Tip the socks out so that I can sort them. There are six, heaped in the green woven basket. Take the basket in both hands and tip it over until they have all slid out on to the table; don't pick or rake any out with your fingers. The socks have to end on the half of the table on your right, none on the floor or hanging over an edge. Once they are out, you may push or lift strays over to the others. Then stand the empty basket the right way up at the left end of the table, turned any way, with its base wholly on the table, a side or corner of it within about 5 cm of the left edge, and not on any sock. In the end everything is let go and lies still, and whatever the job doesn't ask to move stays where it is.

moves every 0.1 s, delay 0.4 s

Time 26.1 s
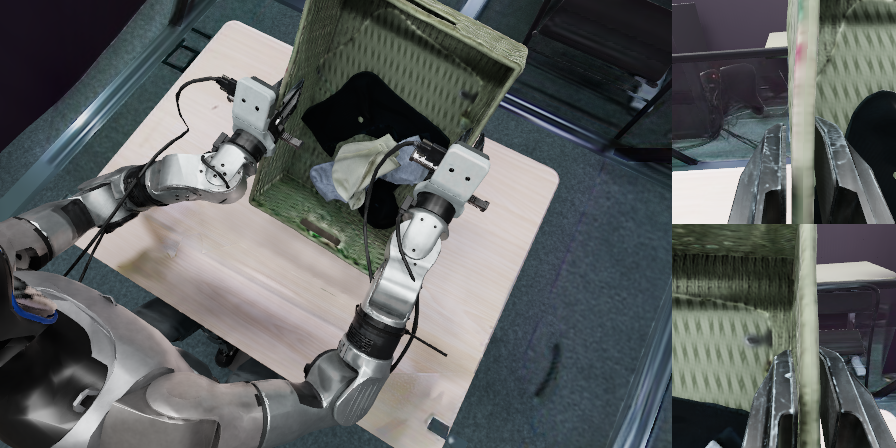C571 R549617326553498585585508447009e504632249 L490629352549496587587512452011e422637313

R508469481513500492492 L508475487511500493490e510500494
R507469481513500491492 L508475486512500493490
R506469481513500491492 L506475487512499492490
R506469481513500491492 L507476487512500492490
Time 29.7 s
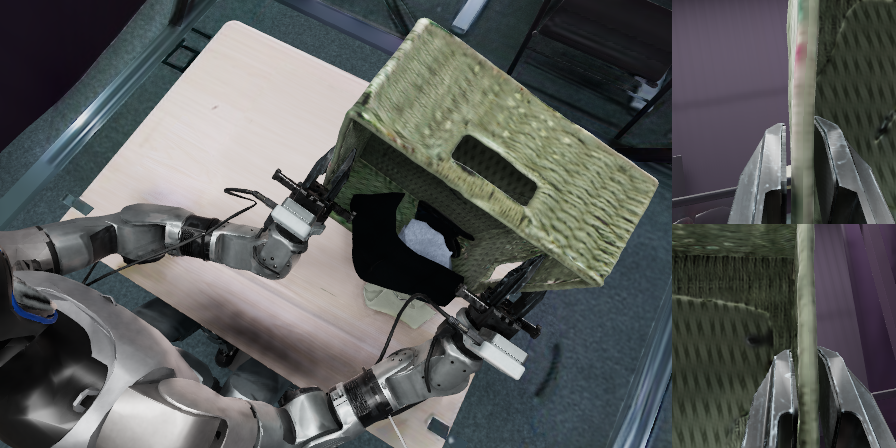C571 R560610280556439556580521444010e494644237 L509615321551436558583520448011e436637300

R489489478508504492492 L493491488507503494490
R491488482506504493492 L494491490506502494490
R490488482507504492492 L493491490506502494490e499502498
R488489482507504492492 L492492490506502494490e498503498
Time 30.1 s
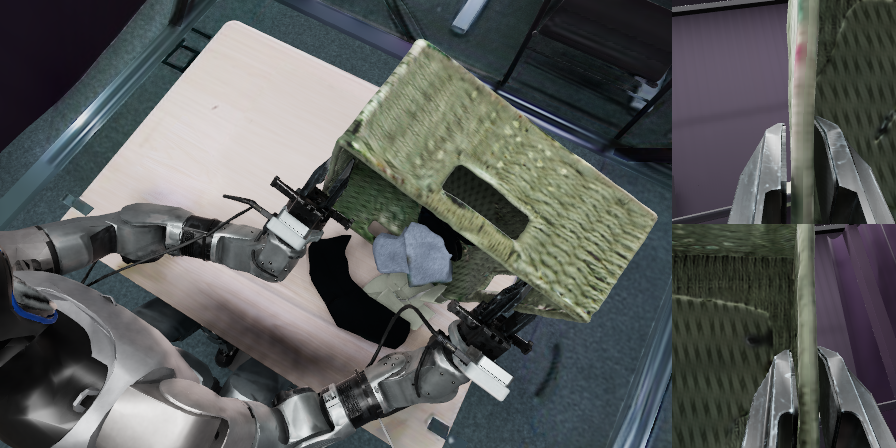C571 R558611274556433549578523442010e491646237 L508615318551431551582521446011e436637300

R487490480507504492492 L491492489506502494490
R487489478507505491492 L491491488507503493490
R486489479507504490492 L490492489507503493490
R486491480507504491492 L490493489506503493490
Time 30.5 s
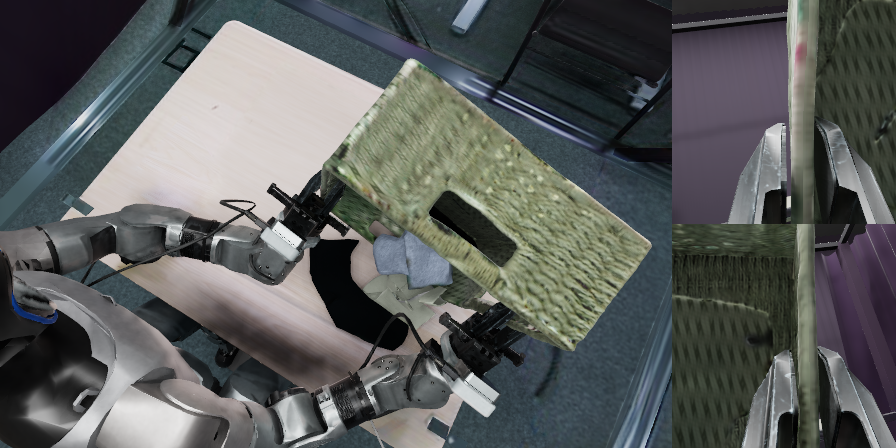C571 R556612270555429544577524442010e489648237 L507615315550426545581522445011e435638300

R486492480507505492492 L491494489506503493490
R488491482506505492492 L492495491505502494490
R487490482506504492492 L490494490505502493490
R486490482505504491492 L489494489505502493490
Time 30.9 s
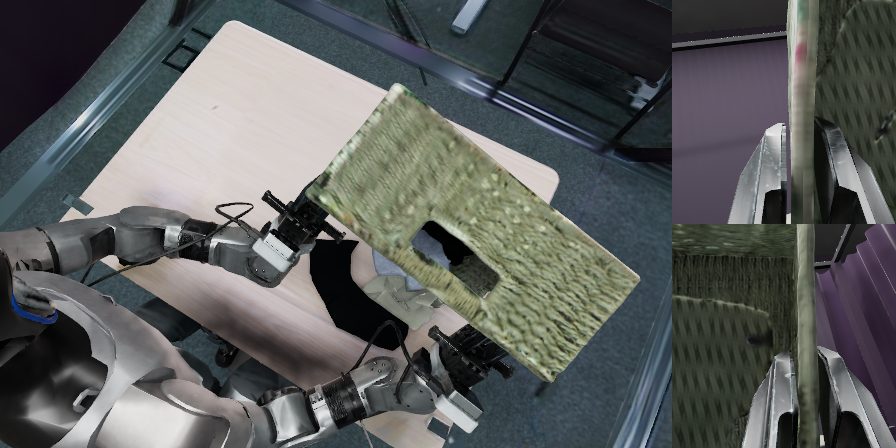C571 R552613265554424537577526441010e486649237 L505614312549422538580523444011e434639300

R485490481506504491492 L488494488506502493490
R485491481506504491492 L488494488506502493490e497506496
R485491480506504491492 L488494487506502493490e497506495
R485490480506504491492 L489493488506502493490
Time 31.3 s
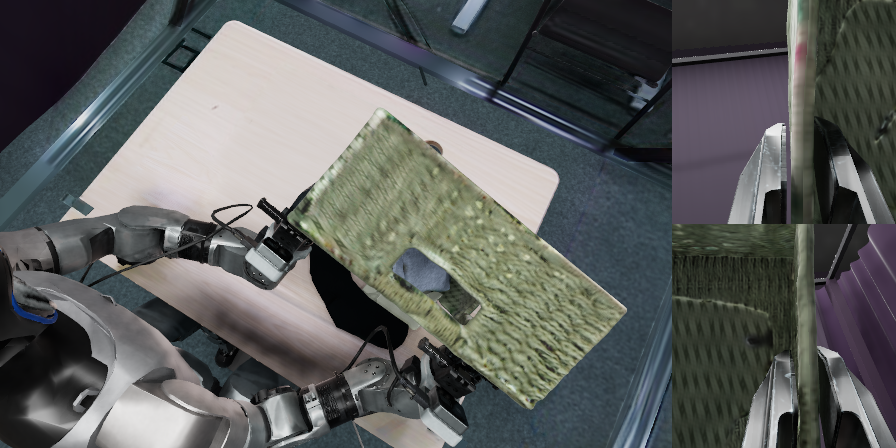C571 R549614261552420531576526440010e484651237 L504614309547418533579523443011e433640300

R486489480507504490492e496502505 L489491488506502492490
R488490485505504491492e498501505 L491493492504501494490
R489491485505504492492 L490494491504501494490
R487492484506503492492 L489493489505501493490
